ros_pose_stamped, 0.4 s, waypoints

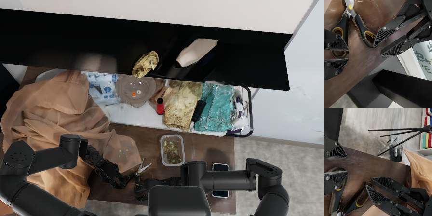R 202 141 22, -14 70 -70, 98 19 0, 24. L 231 227 22, -32 -50 -81, -83 55 -1, 18. Camera -2 40 1281, 46 3 -89, 10 -99 2
right_pose: {position: {x: 0.2025, y: 0.1411, z: 0.0219}, orientation: {x: -0.587, y: -0.711, z: -0.245, w: 0.300}}
right_gripper: {position: 0.0242}
left_pose: {position: {x: 0.2314, y: 0.2268, z: 0.0218}, orientation: {x: 0.448, y: -0.838, z: 0.152, w: 0.272}}
left_gripper: {position: 0.0179}

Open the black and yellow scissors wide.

right_pose: {position: {x: 0.2051, y: 0.1358, z: 0.0211}, orientation: {x: -0.576, y: -0.721, z: -0.241, w: 0.301}}
right_gripper: {position: 0.0246}
left_pose: {position: {x: 0.2397, y: 0.2362, z: 0.0206}, orientation: {x: 0.407, y: -0.860, z: 0.134, w: 0.276}}
left_gripper: {position: 0.0181}
